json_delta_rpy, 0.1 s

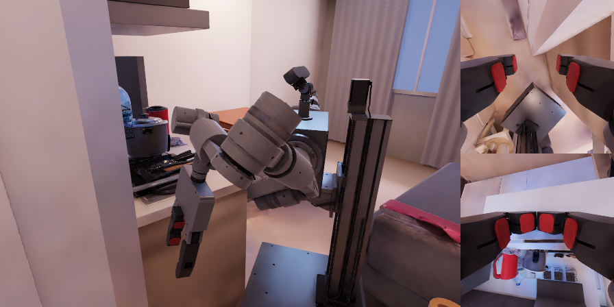R 485 -644 79, 58 59 -57, -71 70 0, 1. L 393 439 151, 28 2 -96, 63 -76 17, 106. Base. Head -13 40. Camera 10 1058 753, 30 -89 -34, -95 -32 0

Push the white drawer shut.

{"right": {"position": {"x": 3.8, "y": 5.2, "z": 0.0}, "grip": 0.00}, "base": {"forward": 0.0, "left": 0.0, "turn_left": -0.1}}
